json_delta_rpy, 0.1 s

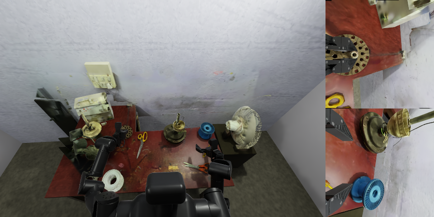R 478 -348 121, 78 21 -59, 26 -97 0, 108. L 642 323 70, 71 4 -71, 0 -100 -6, 17. Camera -41 23 1160, 66 -4 -75, -4 -100 3

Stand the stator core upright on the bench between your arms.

{"left": {"position": {"x": -0.1, "y": 1.1, "z": 0.0}, "rotation": {"roll": 0.2, "pitch": 0.0, "yaw": 0.2}, "grip": 0.00}}
